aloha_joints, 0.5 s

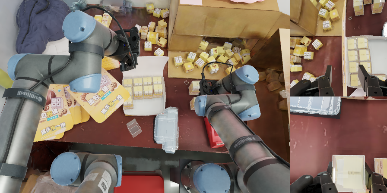R joints -83 -86 -138 -47 110 -91, 356 -269 75, -5 34 -94, 99 12 0, 45. L joints -88 -69 -115 -67 67 83, 419 50 340, 31 -39 -87, -95 -13 -28, 43. Camera 20 -16 968, 36 2 -93, 8 -100 1
[-1.537, -1.202, -2.012, -1.172, 1.162, 1.457, 0.50, -1.451, -1.498, -2.404, -0.816, 1.925, -1.584, 0.52]

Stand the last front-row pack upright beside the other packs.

[-1.479, -1.163, -1.963, -1.288, 1.130, 1.513, 0.51, -1.451, -1.499, -2.402, -0.819, 1.925, -1.584, 0.06]
